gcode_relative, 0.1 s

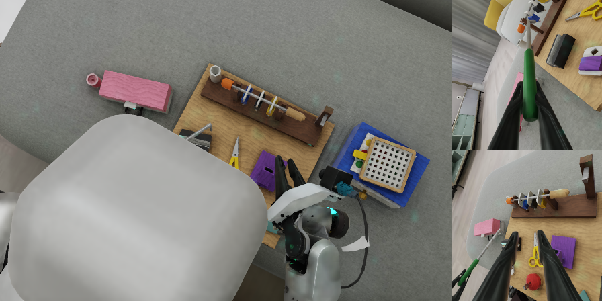R 259 -78 170, 66 56 -50, 26 -80 -55, 19. L 140 127 98, 95 -24 -21, -31 -49 -82, 11. Camera 114 -53 1007, 14 8 -99, 49 -87 0

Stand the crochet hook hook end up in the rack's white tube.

T1 G91 G1 X0.3 Y7.1 Z3.3 A4.3 B4.8 C0.0 S20.2
T2 G91 G1 X9.4 Y-12.1 Z2.3 A-5.7 B-2.1 C-3.3 S0.0
